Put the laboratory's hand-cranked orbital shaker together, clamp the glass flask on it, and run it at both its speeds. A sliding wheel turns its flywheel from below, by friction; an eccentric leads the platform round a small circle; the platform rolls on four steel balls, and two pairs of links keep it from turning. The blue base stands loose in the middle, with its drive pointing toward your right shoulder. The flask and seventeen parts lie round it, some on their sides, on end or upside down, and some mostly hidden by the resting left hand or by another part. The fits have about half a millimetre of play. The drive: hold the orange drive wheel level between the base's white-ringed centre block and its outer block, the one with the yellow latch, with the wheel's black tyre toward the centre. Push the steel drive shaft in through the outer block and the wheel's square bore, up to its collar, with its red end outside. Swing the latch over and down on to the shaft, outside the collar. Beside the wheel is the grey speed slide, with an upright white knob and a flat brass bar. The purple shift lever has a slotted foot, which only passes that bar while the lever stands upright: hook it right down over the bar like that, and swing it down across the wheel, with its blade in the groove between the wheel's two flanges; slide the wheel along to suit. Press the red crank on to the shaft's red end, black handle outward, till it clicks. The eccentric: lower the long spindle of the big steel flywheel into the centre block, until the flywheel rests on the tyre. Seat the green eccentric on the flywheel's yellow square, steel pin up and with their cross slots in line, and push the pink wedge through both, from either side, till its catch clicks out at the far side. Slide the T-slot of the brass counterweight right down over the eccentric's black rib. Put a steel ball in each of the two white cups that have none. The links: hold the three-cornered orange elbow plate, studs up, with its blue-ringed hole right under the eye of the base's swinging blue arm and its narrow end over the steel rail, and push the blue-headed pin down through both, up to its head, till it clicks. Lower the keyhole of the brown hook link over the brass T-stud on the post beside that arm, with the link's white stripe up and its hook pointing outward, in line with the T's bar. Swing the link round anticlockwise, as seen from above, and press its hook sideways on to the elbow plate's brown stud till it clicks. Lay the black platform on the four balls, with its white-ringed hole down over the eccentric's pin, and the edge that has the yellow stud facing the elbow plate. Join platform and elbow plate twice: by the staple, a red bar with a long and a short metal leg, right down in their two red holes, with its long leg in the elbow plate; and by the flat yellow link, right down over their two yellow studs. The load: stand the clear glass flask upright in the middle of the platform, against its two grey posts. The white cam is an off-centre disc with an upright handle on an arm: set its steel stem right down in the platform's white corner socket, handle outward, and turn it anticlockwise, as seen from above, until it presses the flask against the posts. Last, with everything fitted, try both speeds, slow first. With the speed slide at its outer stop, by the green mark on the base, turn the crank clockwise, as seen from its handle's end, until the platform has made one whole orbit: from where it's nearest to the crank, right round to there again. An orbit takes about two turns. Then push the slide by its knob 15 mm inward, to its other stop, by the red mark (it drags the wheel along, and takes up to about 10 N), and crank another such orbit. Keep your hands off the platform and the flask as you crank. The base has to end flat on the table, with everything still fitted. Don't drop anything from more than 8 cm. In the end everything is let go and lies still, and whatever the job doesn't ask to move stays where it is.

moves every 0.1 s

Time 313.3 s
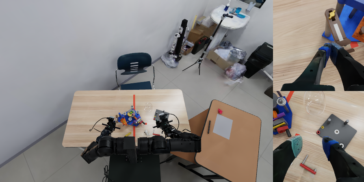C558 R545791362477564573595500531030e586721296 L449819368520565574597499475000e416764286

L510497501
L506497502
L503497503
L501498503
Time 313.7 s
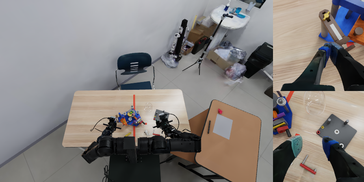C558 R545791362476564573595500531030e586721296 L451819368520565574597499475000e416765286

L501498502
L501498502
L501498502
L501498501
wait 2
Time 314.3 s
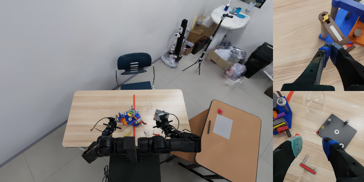C558 R545791362476564573595500531030e586721296 L451819368520564574597499474000e417765286

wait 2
L502500499501500500500
L505500498
L507500498501500499500
L508499500
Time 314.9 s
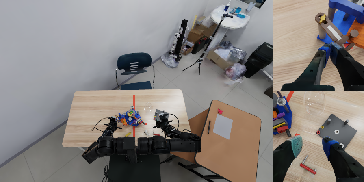C558 R545791362476564573595500531030e586721296 L452818368520564575597500474000e417765286

L507499501
L507500501
L506500502
L506500502
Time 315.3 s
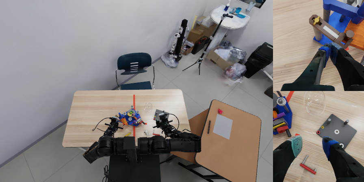C558 R545791362476564573595500531030e586721296 L455818368520563575597499474000e418766286

L505501502
L504501502
L505500503
L505500504
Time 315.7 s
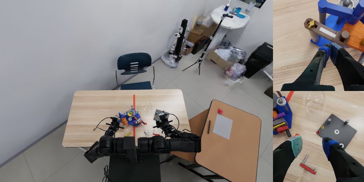C558 R545791362476564573595500531030e586721296 L457818369521563575597499474000e419768287

L505500504
L505500504
L505500504
L504500505
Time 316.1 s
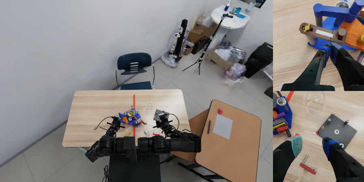C558 R545791362476564573595500531030e586721296 L459818370521563575597499474000e421769288

L504500506
L504500506
L504499506
L504499506
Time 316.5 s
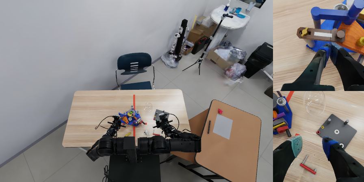C558 R545791362476564573595500531030e586721296 L460819372521563575597499474000e422770290

L502500504
L501499503
L501498503
L501498502
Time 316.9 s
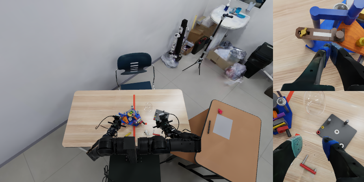C558 R545791362476564573595500531030e586721296 L461819372520564574597499474000e422770290

L500498502
L500498502
L500498502
L501498502
L501498502
L501498502
R487500506501495500470 L496496493
R473499513502490500470 L492493484500499500500
R465497517503488502482 L489494477498498500500
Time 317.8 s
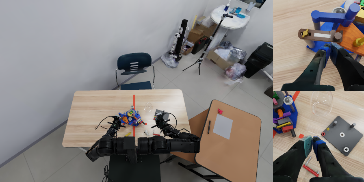C558 R539792364470564571592500539000e586727297 L460816370520562576597499475000e420768288

R466500515502489501500 L480494474496497501500
R466505512500490500500 L474488476496496501500
R470504509500493501500 L475488481497496502500
R470502511500493501500 L475487486497497502500
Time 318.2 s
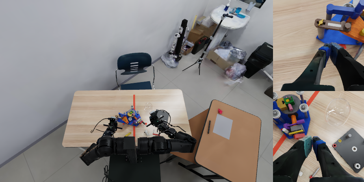C558 R526794368461564566586500550000e583740299 L452810364516563576598498480000e414761282

R467503513500492500500 L473485489498497501500
R466502513501493501500 L472484492499497502500
R467503513501493500500 L472486491497497502500
R466504513500492500500 L470486492497497502500
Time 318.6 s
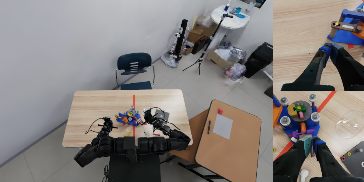C558 R514795373455564562581500559000e577752305 L442802363512562578599499486000e409753279

R466502513500493501500e478527517 L470486494497497502500
R467503513501493500500e476524517 L471488493496497502500
R466504513501493500500 L471487494497497501500
R468504514501493500500 L472488495497497501500
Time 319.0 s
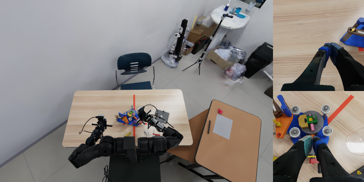C558 R500797377448563557574500567000e568760313 L430794364507561579600499491000e405744277

R467506512500492500500 L472489494496495501500
R467508513500492500500 L471488494496494501500
R468508513500493500500 L473489494496494501500
R469510513500492500500 L484497493496496500500
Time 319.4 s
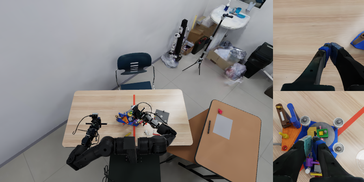C558 R487801381442564551567501575000e559764320 L419787364501561579600501499000e405740274

R468512513501491500500 L495503494497499500500
R470512512501491499500 L500506495497501500500
R473515510500491499500 L501506495497501500500
R478517510500491500500e474503511 L501505496
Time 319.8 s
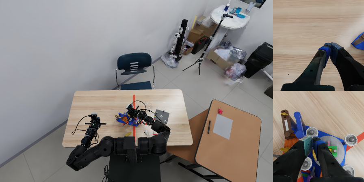C558 R476806385436564542556501583000e549765326 L419786364501562579600500499000e406740273

R486515507500494500500e480503506 L501505496
R494515504 L500503497
R499516502 L500502498
R500513501
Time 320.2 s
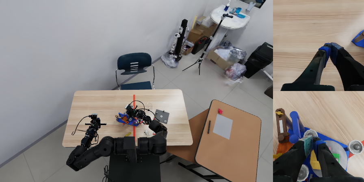C558 R474812387435564541554501584000e544766328 L419788363501563578600500499000e406739273

R498507496
R496502492
R496501493
R497500494
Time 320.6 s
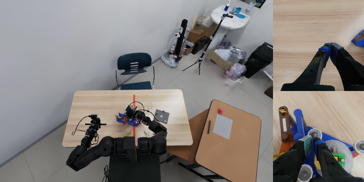C558 R473813385434563540553501585000e544767327 L419788363501563577600500498000e406739273

R498500493
R497500493
R498501493
R499501493
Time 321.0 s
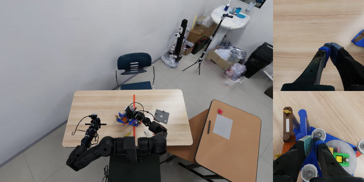C558 R472813383434563541553501585000e545768326 L419788363501563577600500498000e406739273

R499501493
R500501496
hold
hold
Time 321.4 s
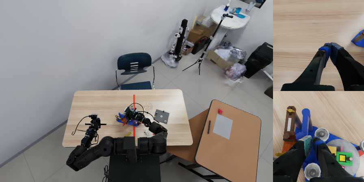C558 R471813382434563540553501585000e545768325 L419788363501563577600500498000e406739273

hold
R503485506501501500500
R504470513502503501500
R514474507503510502500
R524486499503516502500
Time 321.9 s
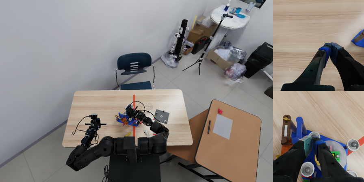C558 R476805385438561549561499579000e549767324 L419788363501563577600500498000e406739273

R533503489500516501500
R535505489501515501500
R526501495502511501500
R525502496502510501539e510503479
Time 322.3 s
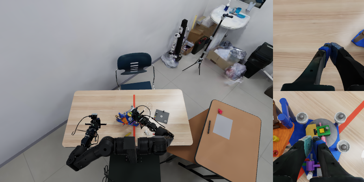C558 R488807381448561560575499567005e557769315 L419788363501563577600500498000e406739273

R530502497502511502539e511503476
R534506496501512501530
R535507497502512501510
R534507497503512502500
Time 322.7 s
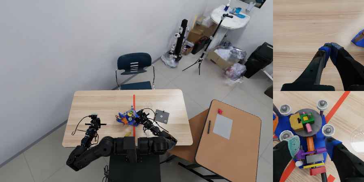C558 R501810379457558569584498554039e561769306 L419788363501563577600500498000e406739273

R535509496502512501500
R534510496501511501500
R535510497501512501500
R536512497502512501500
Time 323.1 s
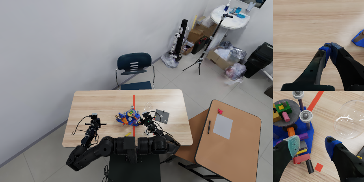C558 R515813378468556577592498540039e565767299 L419788363501563577600500498000e406739273

R536514498501512501500
R537515498501512501500
R536513500501512500500e498502485
R537516500501513500500e495504486
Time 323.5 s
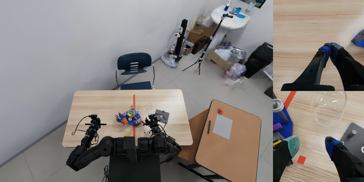C558 R529818378481554582597498524039e566767294 L419788363501563577600500498000e406739273

R535516501502514501500
R531516500501513502500
R530515503501513502500
R528514506502513501500
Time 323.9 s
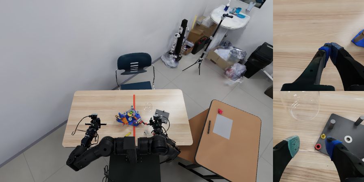C558 R541824378495552585600498507039e563768292 L419788363501563577600500498000e406739273

R523513505502512501500
R514508504501508501500
R509505508501506501500
R507505512501505501500
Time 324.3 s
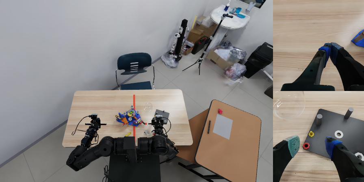C558 R547828380503551586600499497039e561770293 L419788363501563577600500498000e406739273

R506505512501504501500
R505504510501503501500
R503503509501503501500
R502503508501503501500
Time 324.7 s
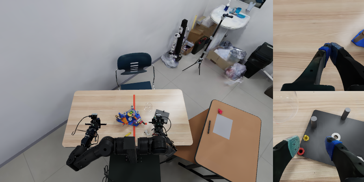C558 R549830383507551586600498493039e558772295 L419788363501563577600500498000e406739273

R502503508502502501500
R503503508502502501500
R503502506
R501500505
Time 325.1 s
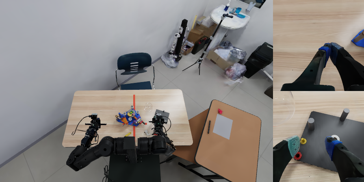C558 R550831384508550586600498491039e557773297 L419788363501563577600500498000e406739273

R500499503
R498498503
R498498502
R498498502
R499499502
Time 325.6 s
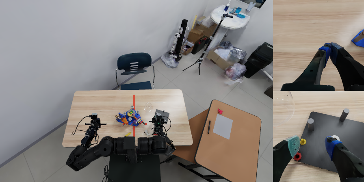C558 R550831385508550586600499491039e557773297 L419788363501563577600500498000e406739273

R500499502
hold
hold
hold
hold
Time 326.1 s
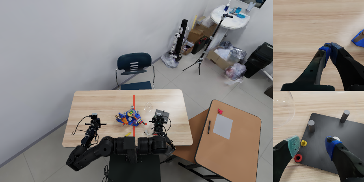C558 R550831385508549587600500491039e556773298 L419788363501563577600500498000e406739273

R499504507500500501489
R498507514500500501489
R497507515500500501493
R498506512
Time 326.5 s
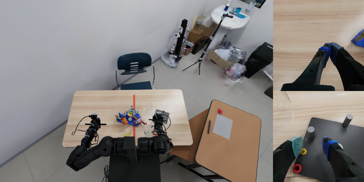C558 R550833390508549587599502490029e554774302 L419788363501563577600500498000e406739273

R499506509
R500506507
R500504507
R499505506
